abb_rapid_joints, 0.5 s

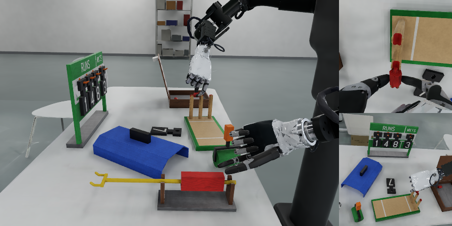R joints 91 -17 -34 59 -114 -27 37, 419 -74 108, 22 -6 -97, -23 97 -11, 14, tips -1 108 196, -2 157 203, -11 117 143, -31 122 144, -48 130 145. L joints -34 70 -1 -97 -148 5 25, 355 354 83, 79 32 -52, 9 -90 -42, 69, tips 25 85 198, 27 179 208, 31 119 145, 49 121 142, 66 128 140. Camera 427 808 370, 10 -93 -36, -99 -11 1
T_ROB_R: MoveAbsJ [90.8,-17.3,-33.8,59.1,-113.7,-26.7,37.0], vmax, fine, tool0;
T_ROB_R: g_MoveTo 14.2;
T_ROB_R: Set_thumb [-0.6,108.5,195.8];
T_ROB_R: Set_index [-1.7,156.8,203.2];
T_ROB_R: Set_middle [-11.0,117.1,143.3];
T_ROB_R: Set_ring [-30.6,122.0,144.4];
T_ROB_R: Set_little [-47.9,129.6,144.6];
T_ROB_L: MoveAbsJ [-33.7,69.6,-1.4,-97.4,-147.9,4.8,25.2], vmax, fine, tool0;
T_ROB_L: g_MoveTo 69.0;
T_ROB_L: Set_thumb [25.5,85.2,197.7];
T_ROB_L: Set_index [27.2,178.6,208.2];
T_ROB_L: Set_middle [31.2,118.9,145.5];
T_ROB_L: Set_ring [49.5,121.0,142.0];
T_ROB_L: Set_little [66.2,128.2,139.8];

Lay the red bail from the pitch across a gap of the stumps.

T_ROB_R: MoveAbsJ [90.6,-17.3,-33.9,59.0,-113.8,-26.8,37.0], vmax, fine, tool0;
T_ROB_R: g_MoveTo 27.2;
T_ROB_R: Set_thumb [-0.6,106.8,196.0];
T_ROB_R: Set_index [-1.7,159.5,204.1];
T_ROB_R: Set_ring [-30.5,122.0,144.3];
T_ROB_L: g_MoveTo 71.5;
T_ROB_L: Set_thumb [25.5,85.3,197.7];
T_ROB_L: Set_index [27.2,178.5,208.2];
T_ROB_L: Set_little [66.2,128.2,139.7];
